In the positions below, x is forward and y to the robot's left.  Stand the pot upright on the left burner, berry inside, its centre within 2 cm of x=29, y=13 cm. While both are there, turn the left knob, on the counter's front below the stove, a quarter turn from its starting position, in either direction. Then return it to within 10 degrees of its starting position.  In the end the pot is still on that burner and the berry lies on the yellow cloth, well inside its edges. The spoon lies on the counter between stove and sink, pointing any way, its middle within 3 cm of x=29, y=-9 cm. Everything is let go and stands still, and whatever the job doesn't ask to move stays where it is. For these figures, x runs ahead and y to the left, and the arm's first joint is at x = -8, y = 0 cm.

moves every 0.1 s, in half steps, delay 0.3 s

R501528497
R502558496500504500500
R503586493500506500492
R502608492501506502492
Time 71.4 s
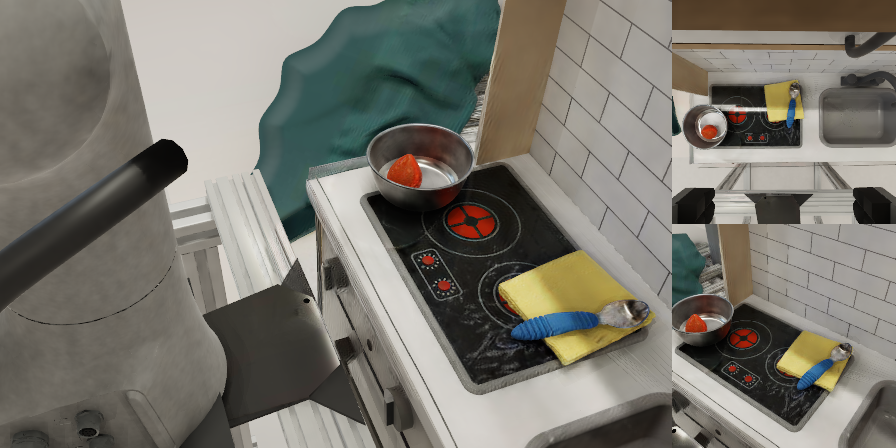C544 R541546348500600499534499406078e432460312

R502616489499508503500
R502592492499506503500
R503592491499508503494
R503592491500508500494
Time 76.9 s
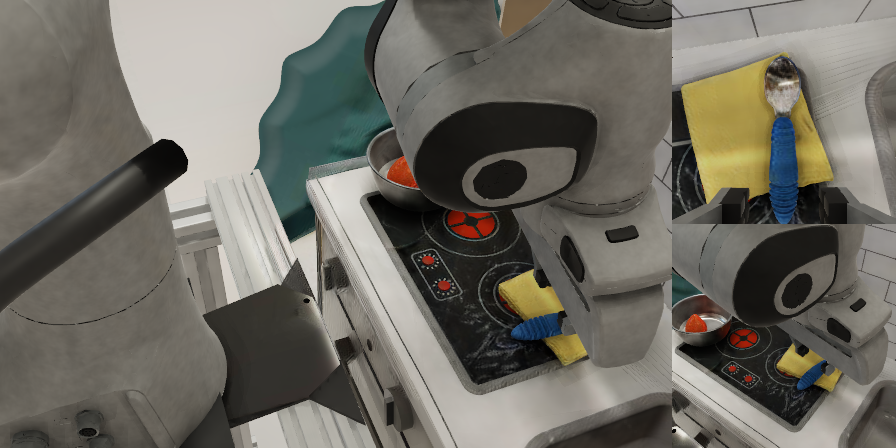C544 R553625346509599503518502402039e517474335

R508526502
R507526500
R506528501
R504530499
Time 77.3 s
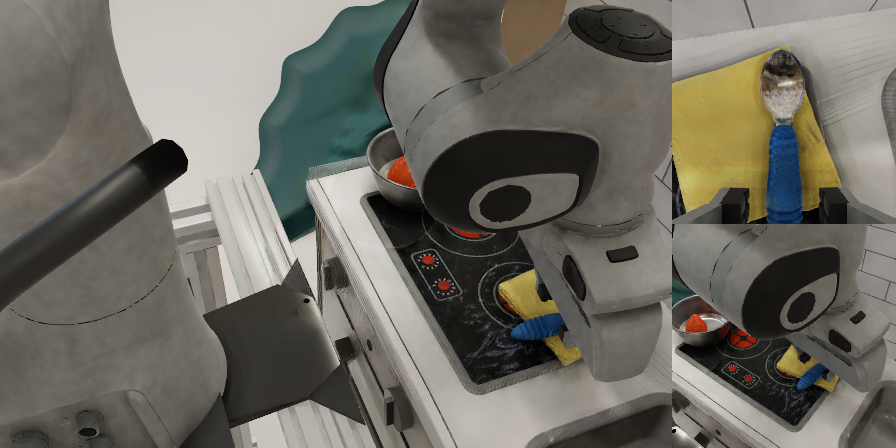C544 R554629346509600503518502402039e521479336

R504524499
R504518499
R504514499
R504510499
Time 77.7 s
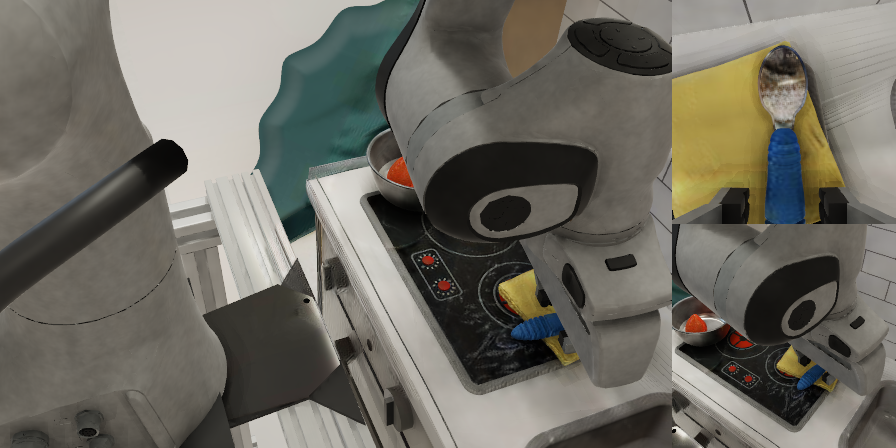C544 R554632346509600503518502402039e523481336

R502508499
R502508499
R502506499
R501504497
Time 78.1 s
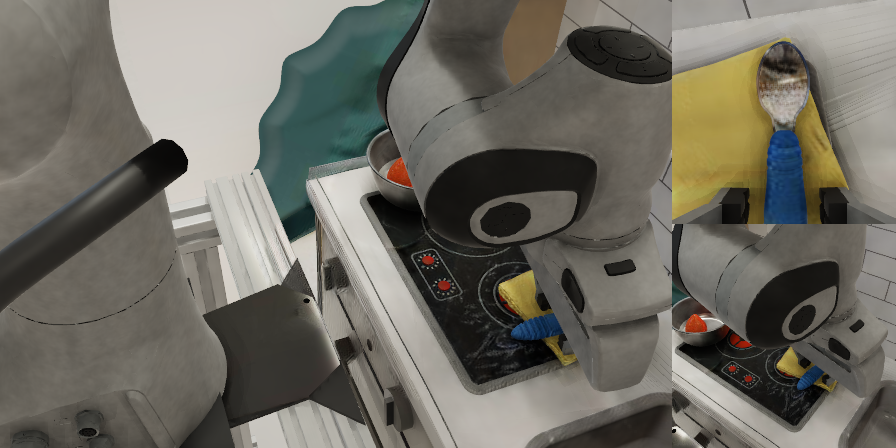C544 R554633346509600503518502402039e524482336

hold
hold
hold
hold
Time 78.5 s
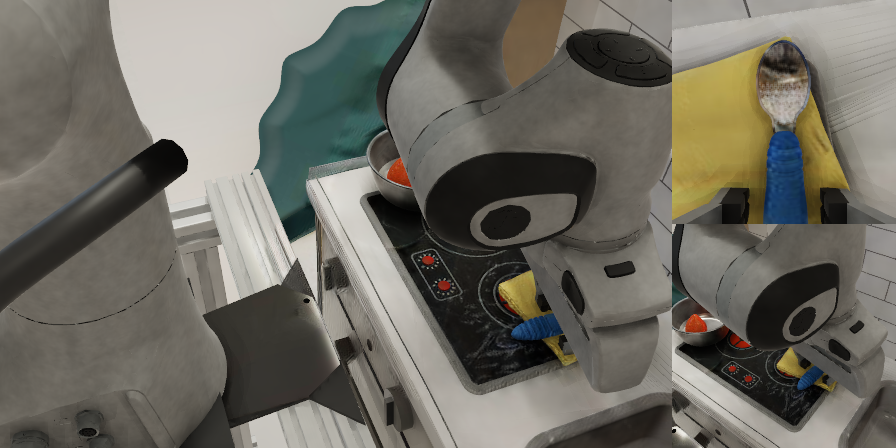C544 R555633346509599503519502402039e525482337

hold
R499502498500500500473
R499502498500500500473
R496502501500500500487
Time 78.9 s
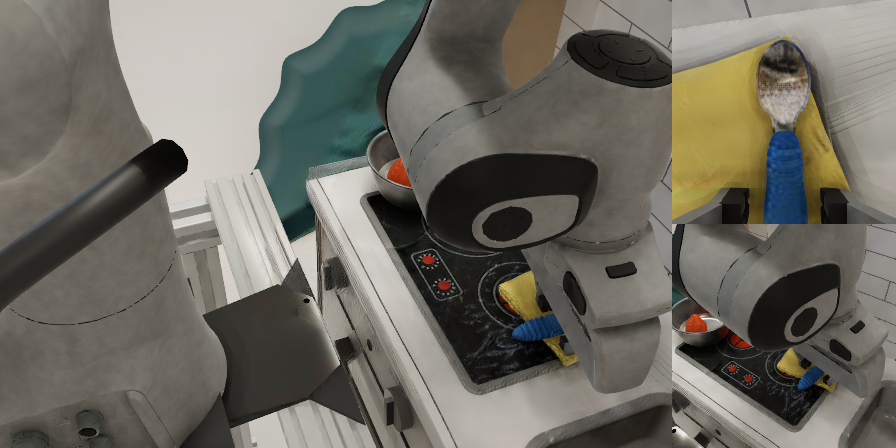C544 R555633346510599503519502402039e525482336

R496502501500500500491
R496502501500500500491
R496502501501500502491
R493480500
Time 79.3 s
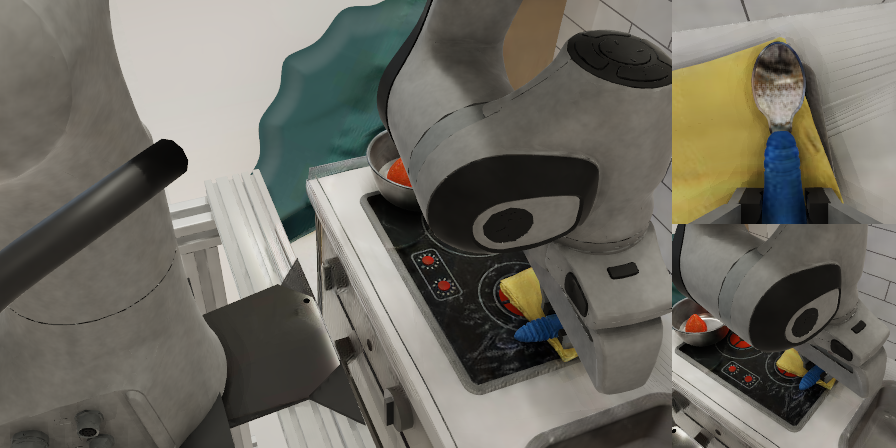C544 R555633346510599503519501402023e525482336

R491456497501498502490
R489448469499490503490
R487440441498484501490
R489444445498486501490
R490452435498484501490
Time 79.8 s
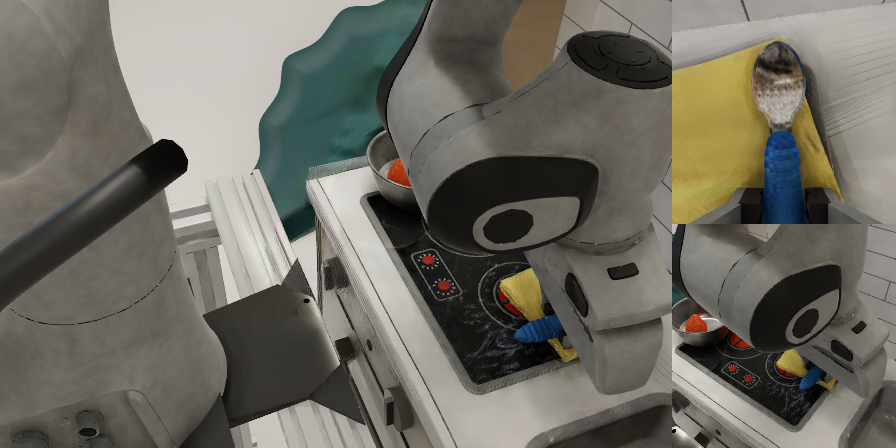C544 R555633345510599504520502402023e524482335

R489464440499482503490
R490472442499482503490
R493474457499486503490
R494484470498490501490
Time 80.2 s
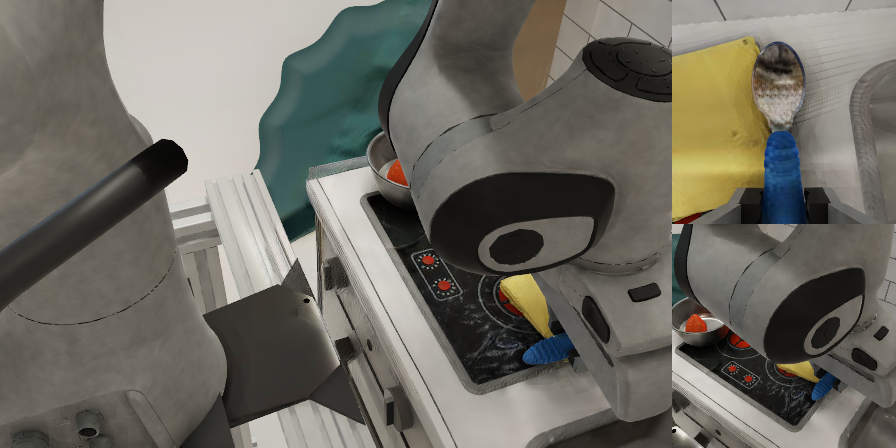C544 R555630336510599504527501404023e523479328

R496492483498492501490
R496500491498494501490
R497500495
R501502497
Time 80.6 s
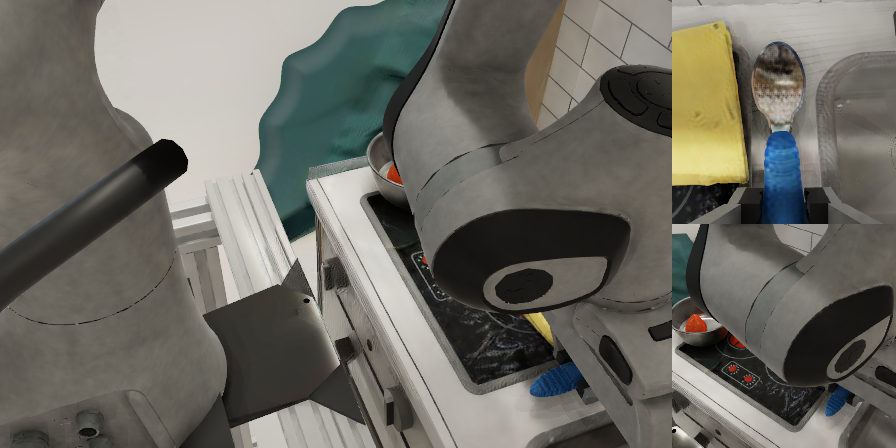C544 R554630330509599505531502405023e524479323

R506502498
R512504499
R513506501
R513508501499496496490
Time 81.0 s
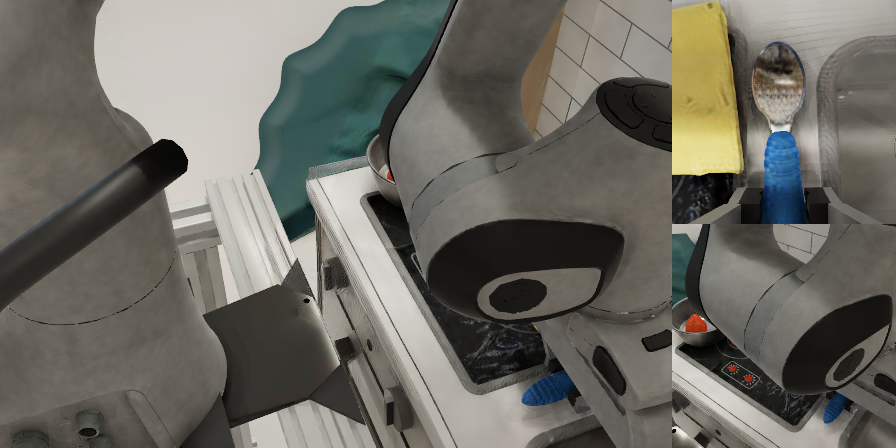C544 R552632329507600505532502405023e525481323

R513504501499496496490
R513498501
R513494501
R513494501
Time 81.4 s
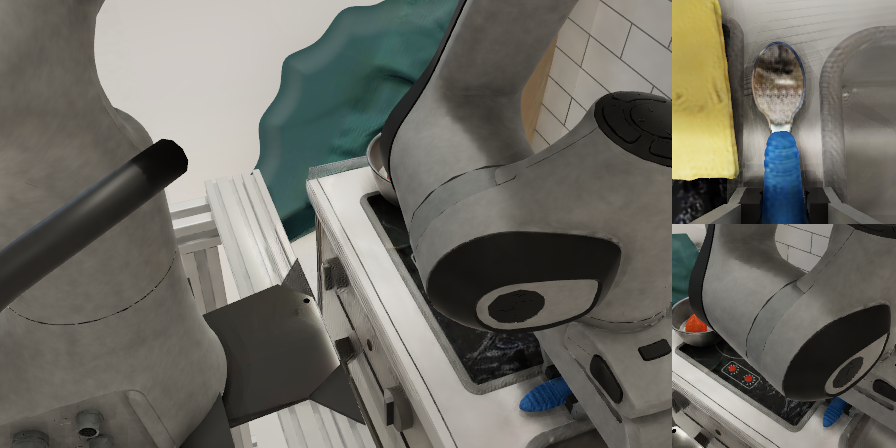C544 R553634329507600505532502405023e526483323

R513494501
R513494501
R513494501
R510494501
R507494500
R504494499
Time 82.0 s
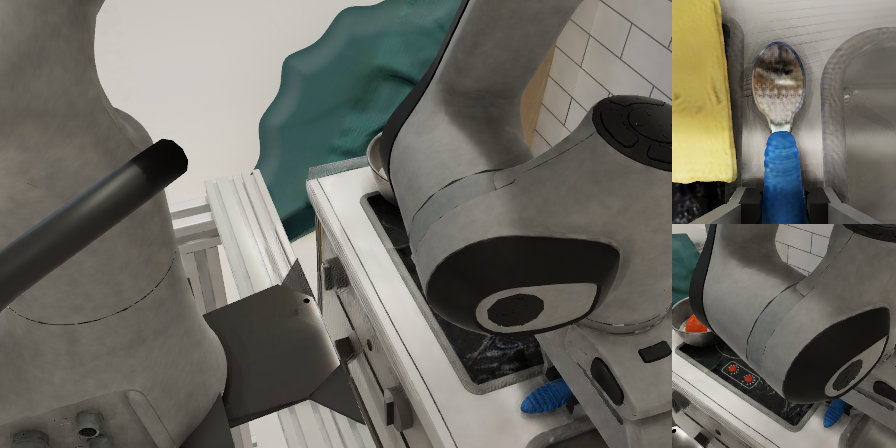C544 R553634330508600505533502406023e527483323

R502496499
R499496498
R499496498
R499496498
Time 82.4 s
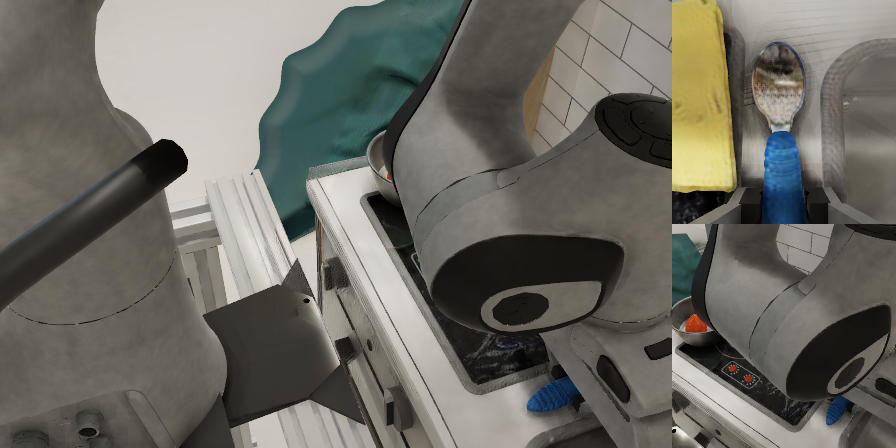C544 R554634330509599505534501406023e527483323

R499496498
R499496498
R499496498
R499496498
R499496498
R499496498500500500514
R499496498500500500512
R499496498500500500510
R502496489
R502496489
R502496489
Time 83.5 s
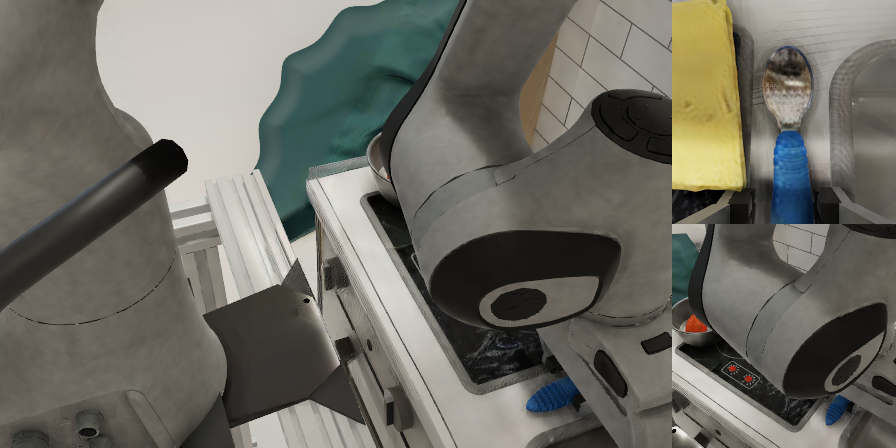C544 R554634331509599505535502406033e527483324

R499472488
R496448491
R500500500
R500500500500500500500
R489514509
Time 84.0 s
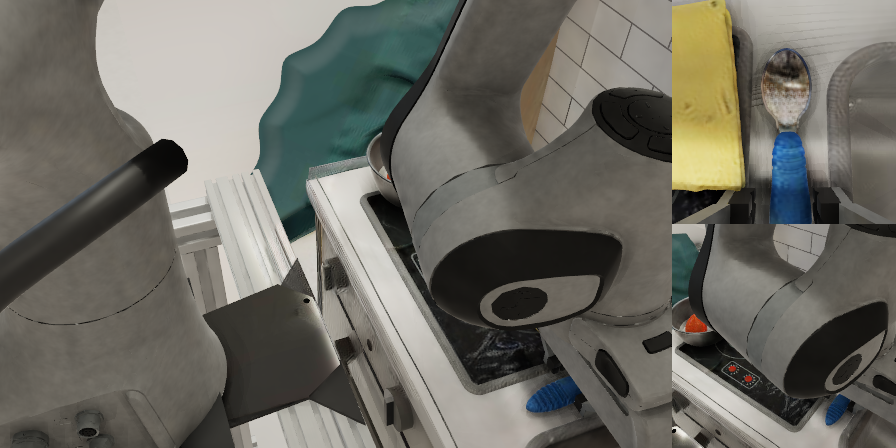C544 R554633330510599505535501406032e526482324

R487516516
R488516518
R488516518
R481500522
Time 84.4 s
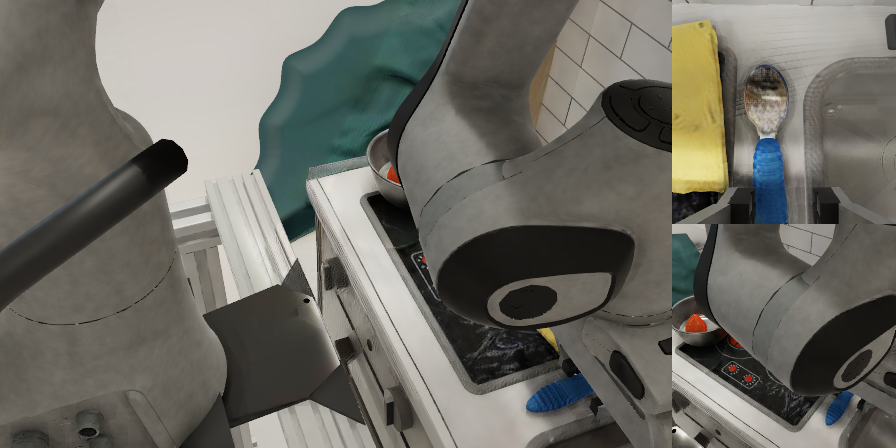C544 R556631328512599504533500406032e525481323

R476482526
R462454540499494506500
R448426552496494505500
R441426573493492504500
R437434590492494506500
R436450598492494506500
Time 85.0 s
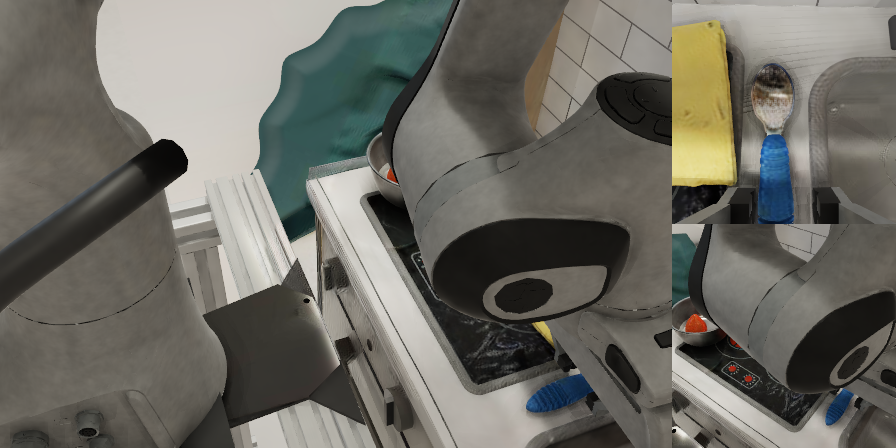C544 R554628330511599504535500406032e521478326

R436466603492496506500
R440476601492496506500
R442482597492498506500
R444484596492498506500
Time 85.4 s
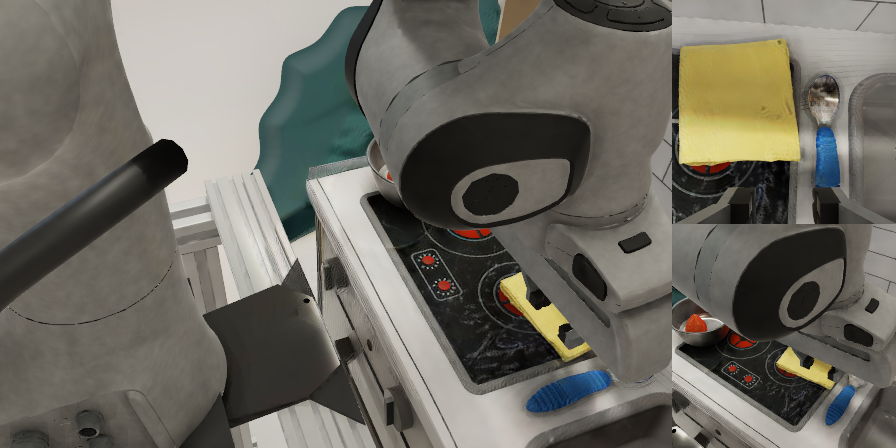C544 R548620343511599500539496408032e511471337

R445486594492498506500
R445486594492498506500
R445488594492498506496
R446492596493498504500
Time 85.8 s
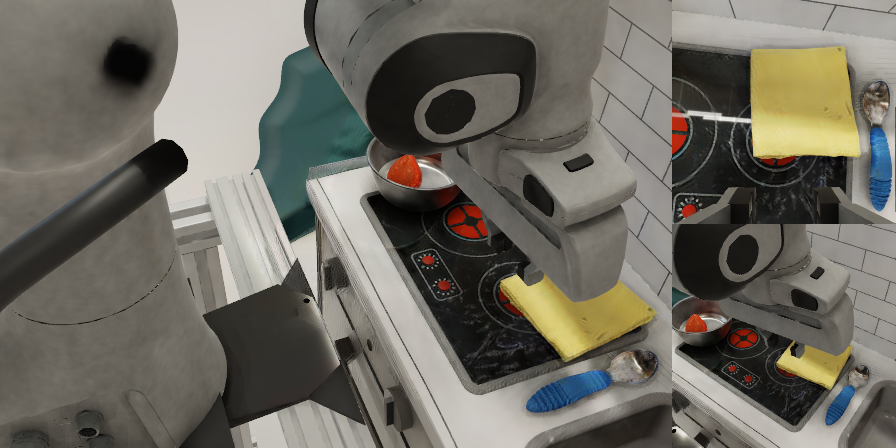C544 R542618357511599496542492410032e501468350

R447494598493498504500
R449498597493500504500
R451500595492500506500
R450504594492500506500
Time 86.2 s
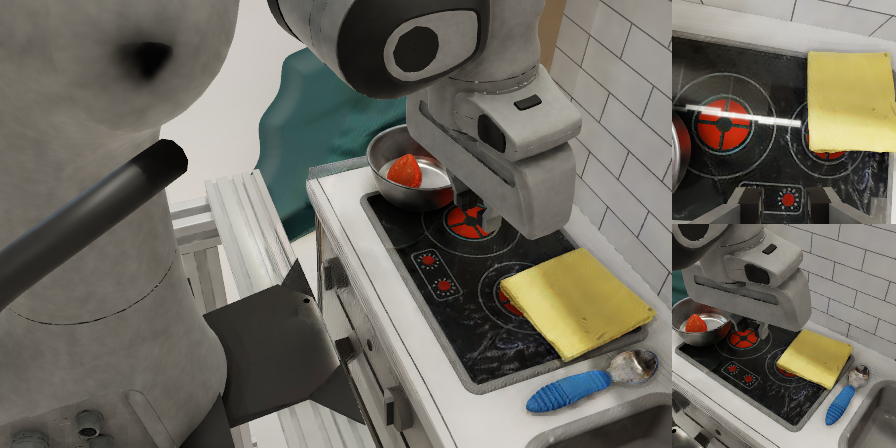C544 R536616368510599493544489411025e492467358

R450506594491500504500
R450510591489500502500
R452514590488498503500
R454516589487498502500
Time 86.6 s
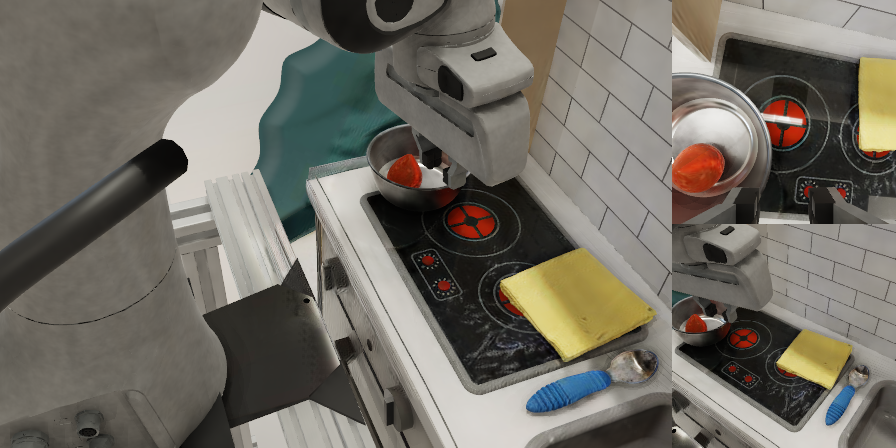C544 R528615384509599491547488412027e480467364

R460518580487498502500
R466518568487498499500
R473518557487498499500
R479518541487500499500
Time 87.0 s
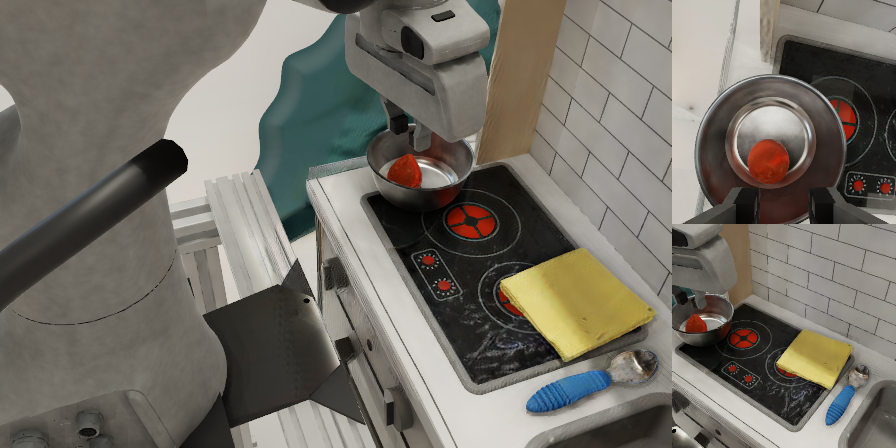C544 R521614397508599489548487413027e473467368

R483516533488500501500
R485516527490500499500
R487514523490500499500
R486514522490500499500
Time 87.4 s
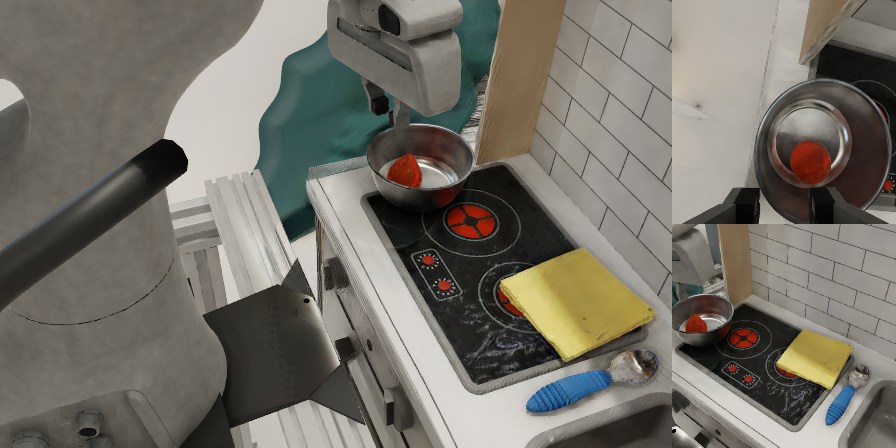C544 R517615405508599487549485414027e469469371

R485514520490500499500
R485514520490500499500
R486514519490500499500
R488514515492500498500
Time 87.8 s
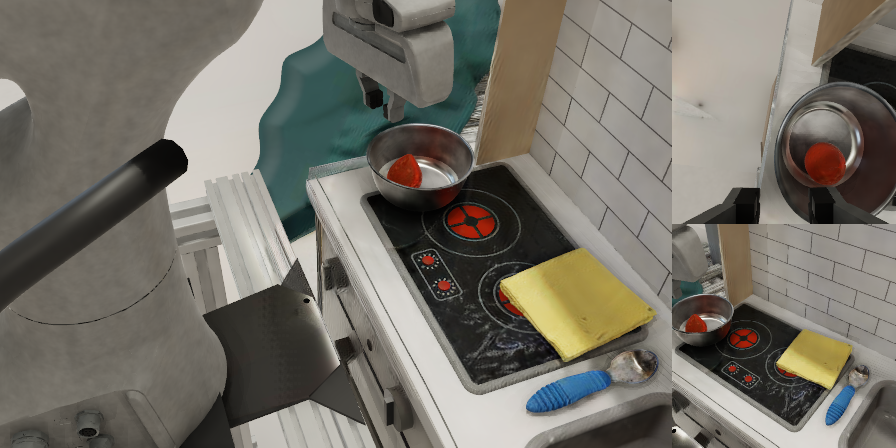C544 R516615408508599486550485415027e468470372

R491514508492500498500
R492514506492500498500
R492514503492500498500
R492514503492500498500
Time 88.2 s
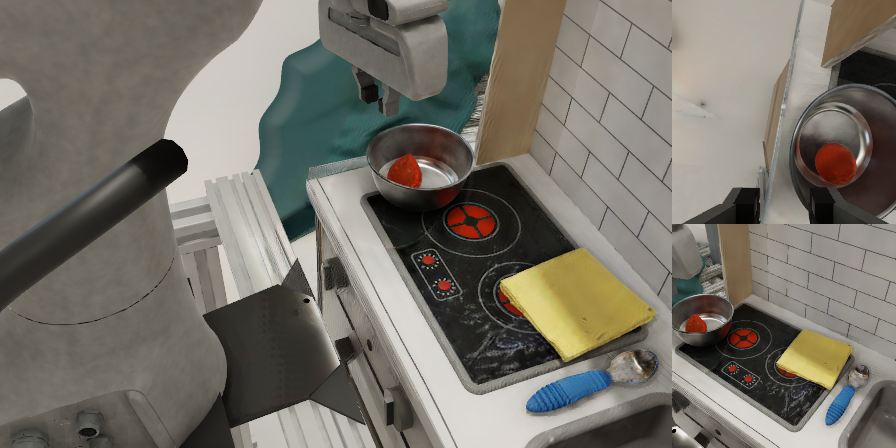C544 R515615410508599486550484415027e467470372

R491514501492500498500
R494512502493500500500
R497510502
R500506500
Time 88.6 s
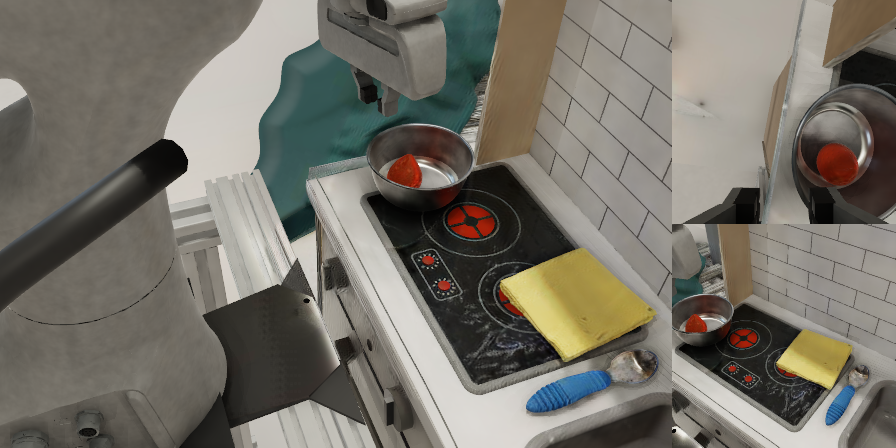C544 R514616411508598484550483415027e467471373

hold
hold
hold
hold
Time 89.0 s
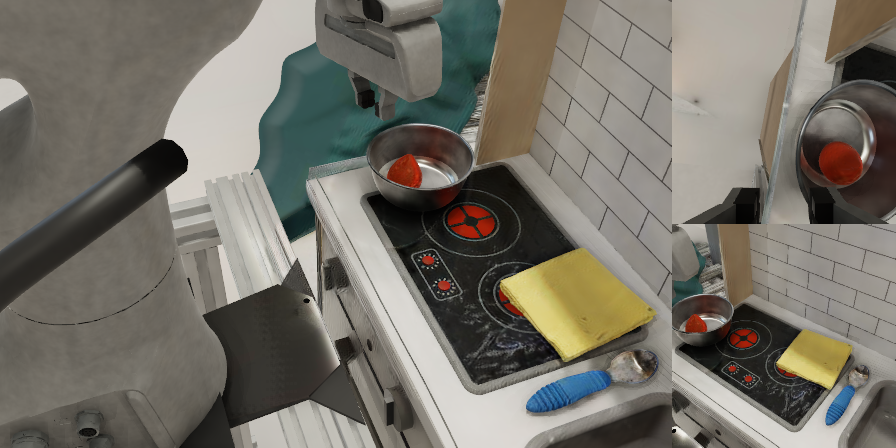C544 R514617411508598482550480416027e466472375

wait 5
R516502499501502497500
R532508498501502494500
R534508497501502494500
R531520496
R524530496
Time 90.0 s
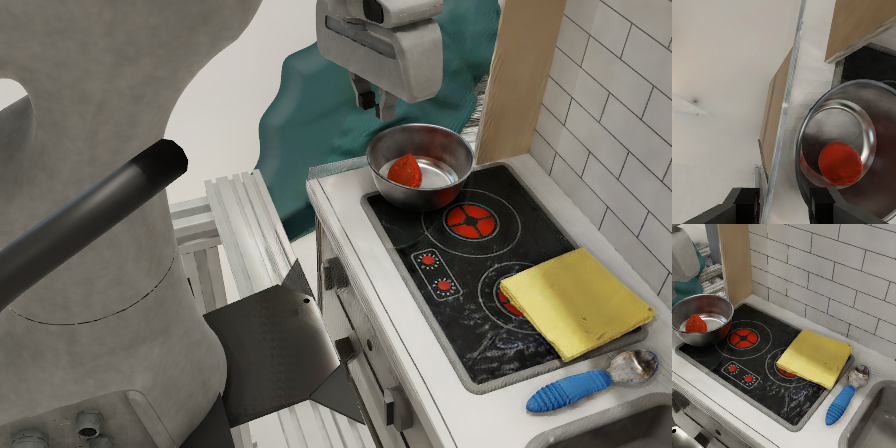C544 R515617410508598482549480415027e467472375

R519536497
R514532500501496494500
R514530500501496494500
R514528503502496496500
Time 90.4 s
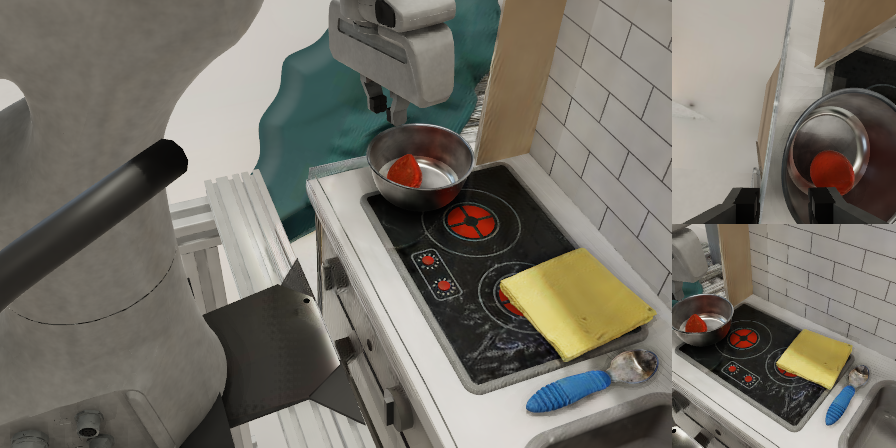C544 R518619409508598481547480414027e468473376

R514530503504496495500
R513530501504496495500
R513530501504496495500
R511524502
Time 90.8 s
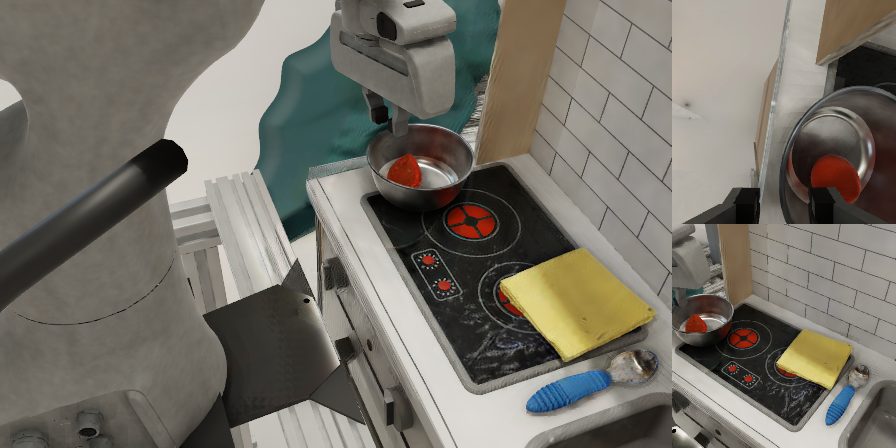C544 R518622409508598481548479415027e469475378

R511520502
R511514505
R509512503
R509510503
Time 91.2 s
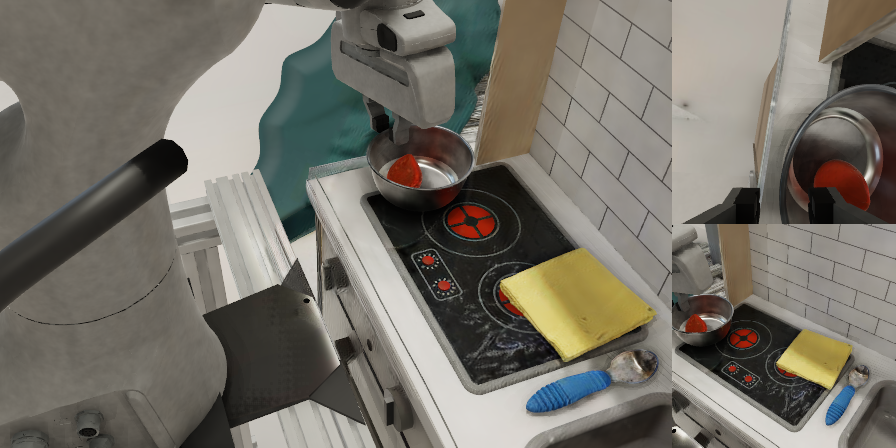C544 R518624408509598481548479415027e470477380

R509510503
R508510502
R506508501
R503504501
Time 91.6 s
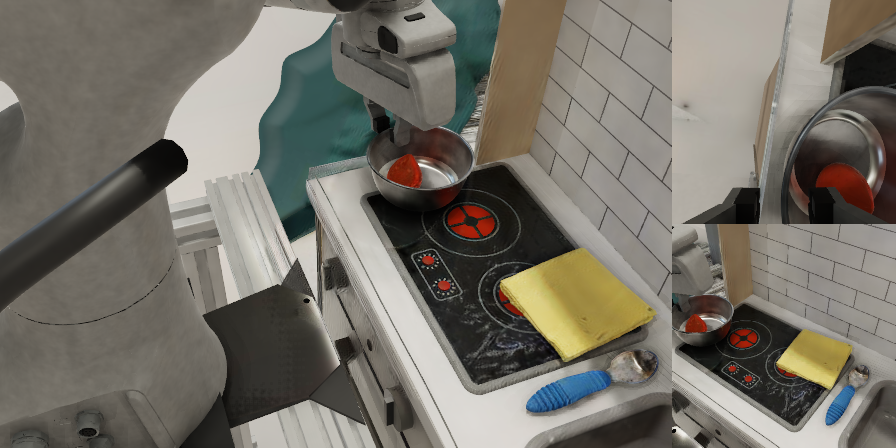C544 R519625409509598482548479415027e470478381

hold
hold
hold
hold
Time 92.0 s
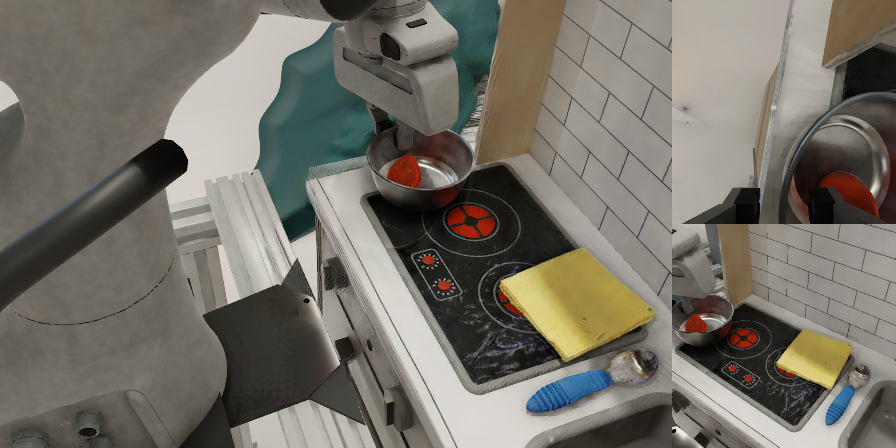C544 R520626409511598482549479415027e470479382

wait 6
R498498501500502500473
R498498501500502500473
R500498500500500500488
R499498498498500501495
R499498498498500501495
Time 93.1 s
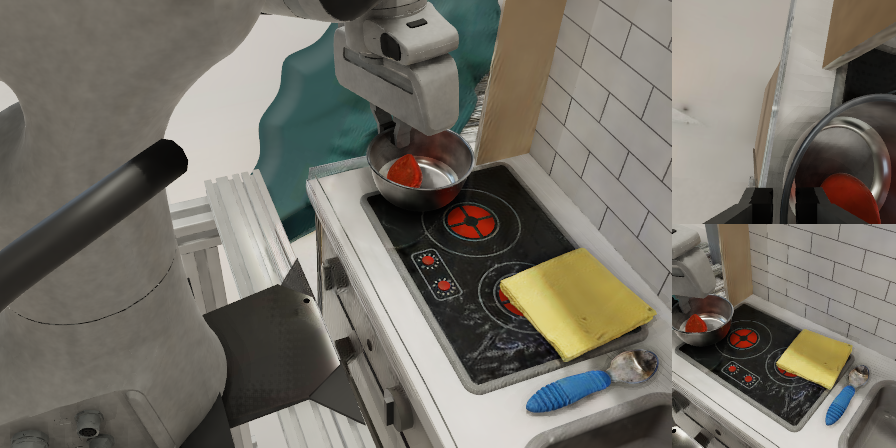C544 R520626409511598482549479415006e470479382

R499498498498500501495
R500482493498496501495
R502468489498492501495
R505468472498476501495
R506472455498460501495
R508480440499450503495
R513486433501444502495
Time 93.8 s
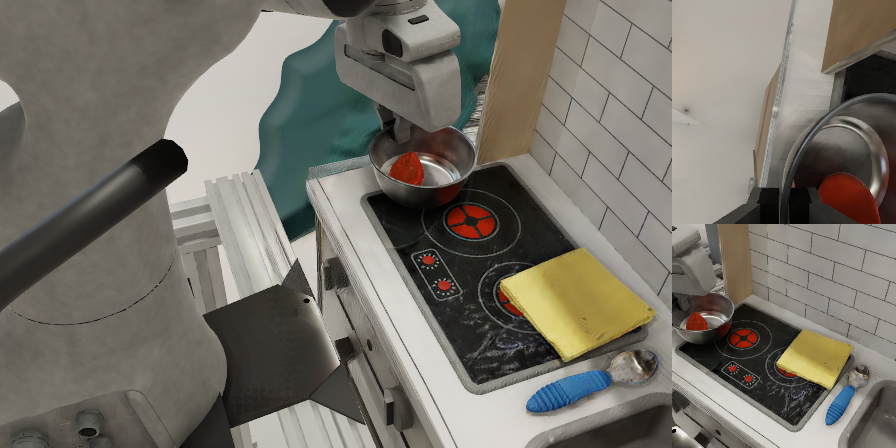C544 R521624409512598483551479416006e470478381

R515490430501442502495
R517492431501440502495
R514492435503442501495
R512492442504448502495
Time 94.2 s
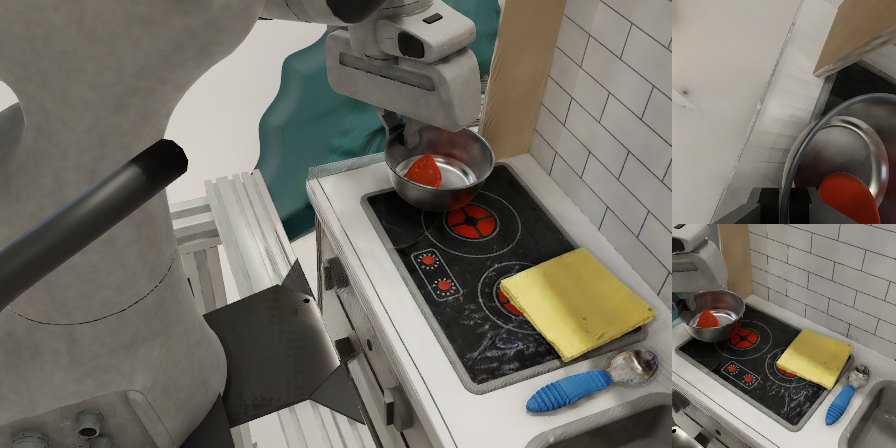C544 R523623401515598485570478432006e472475378

R507492452504456502495
R503496462504464502495
R502500470504470502495
R499502477504474502495
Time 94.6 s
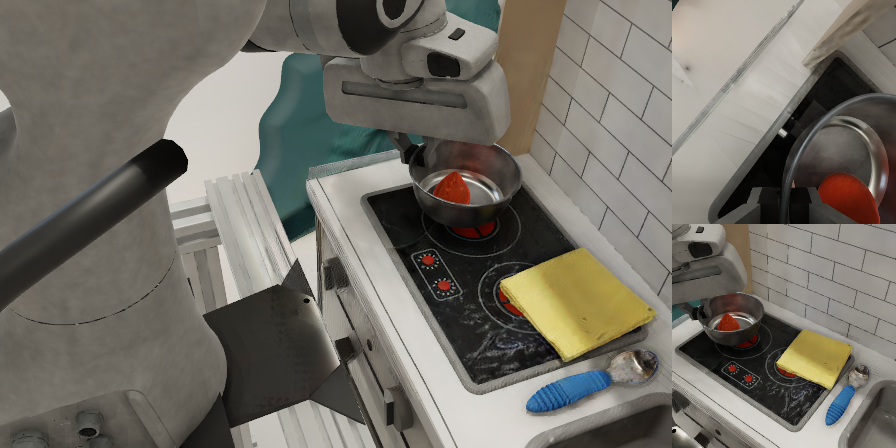C544 R526623392519598488585478452006e477474376

R498502482504480502495
R498508489503486501495
R496512493503490501495
R495518496503494501495
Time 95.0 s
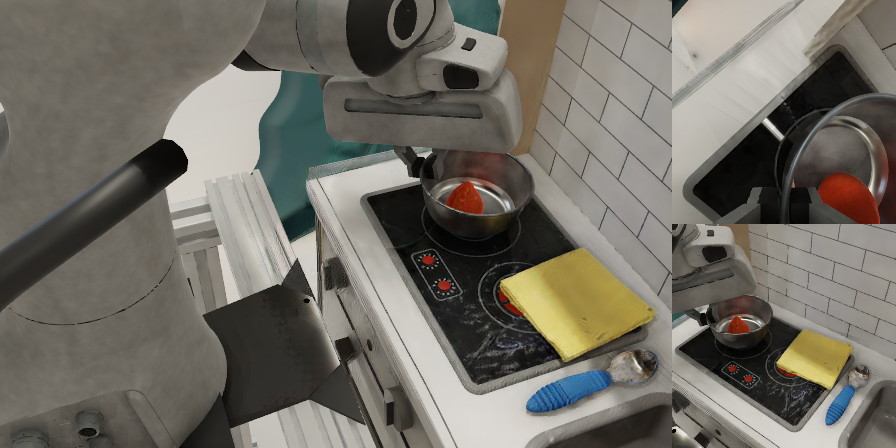C544 R527623389519598491590479463006e481474375

R495524496
R497522495
R499518496
R501514497
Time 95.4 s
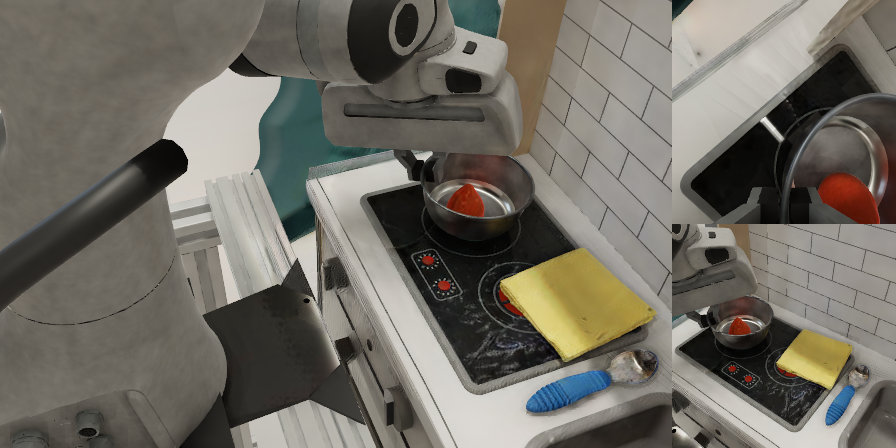C544 R527624388519598492591479464006e482475375

R503510501
R503508501
R503506501
R501504502
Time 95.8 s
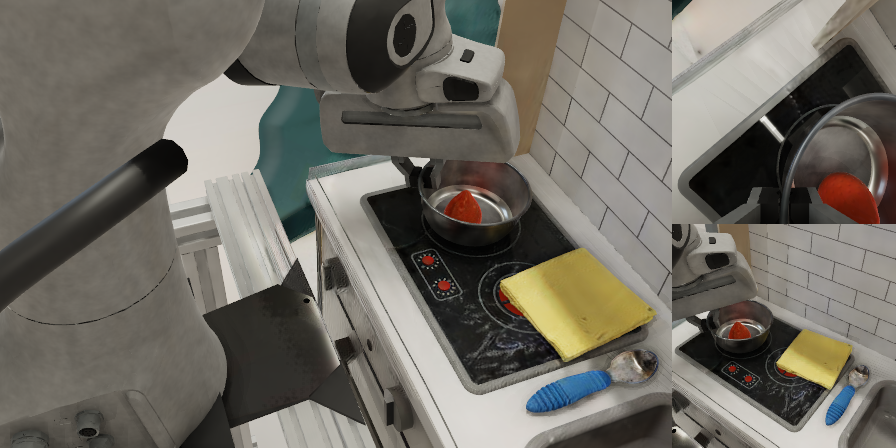C544 R526625388519598493591479465006e483476376

hold
hold
hold
hold
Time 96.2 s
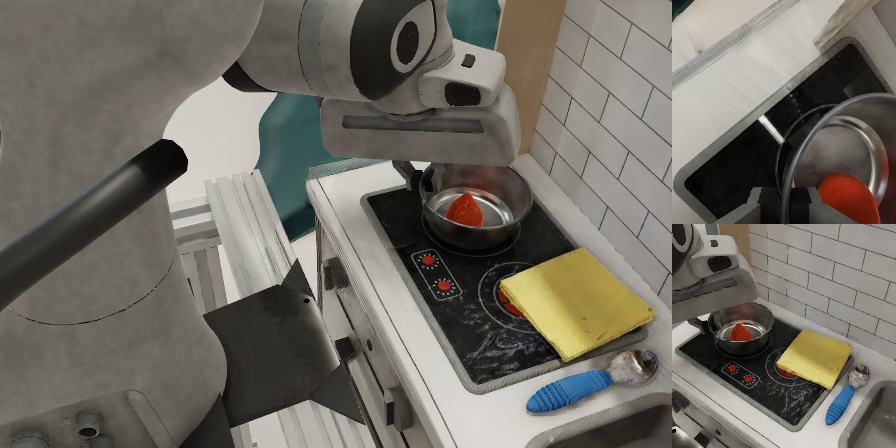C544 R527626388519598493592480466006e484477376

hold
hold
R498500501498500501515
R498500501498500501515
R500500500498500501515
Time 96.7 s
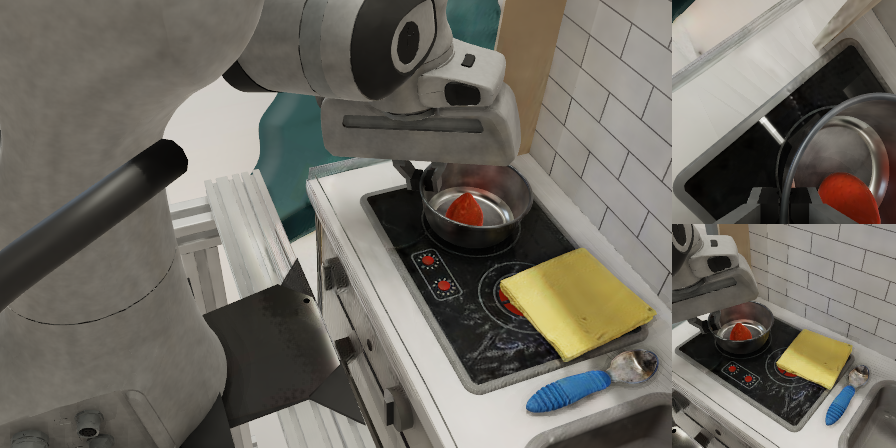C544 R527626388519598493592480466006e484477377

R499500498
hold
hold
hold
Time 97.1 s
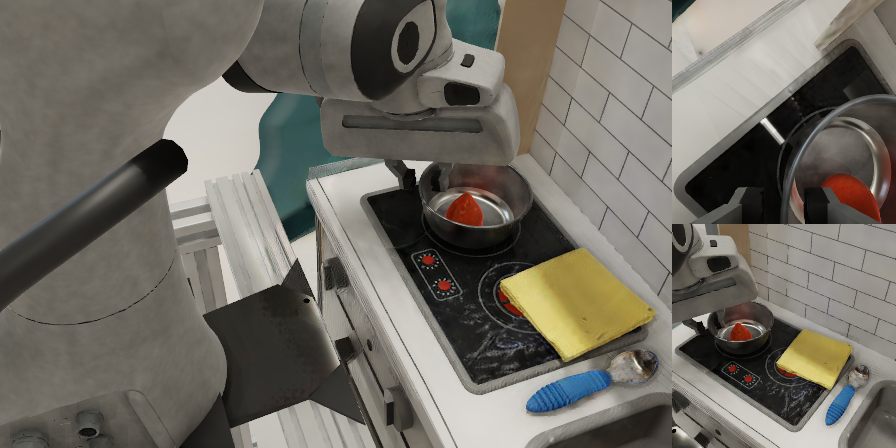C544 R527626388519598493592480466019e484477377

hold
R494472502
R486446504
R480438506493488504500
R470436506489474509500
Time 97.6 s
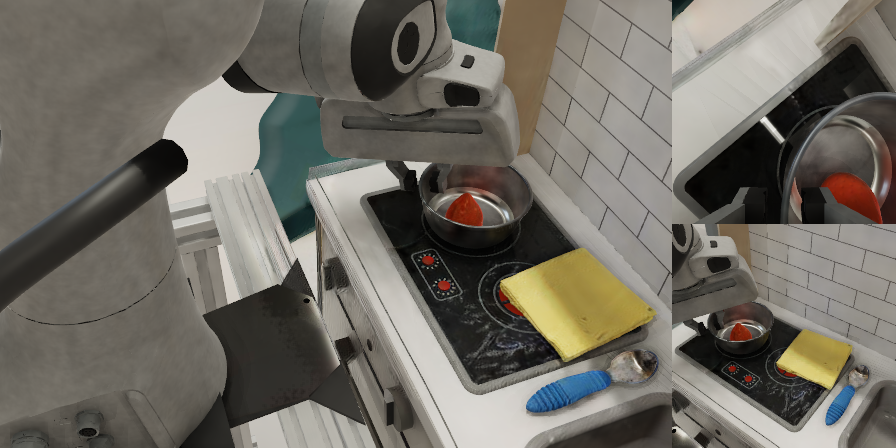C544 R527626388519598493592480466019e483476376

R462446501484462516500
R462454494479456519500
R463462491477452520500
R462466494476450518500
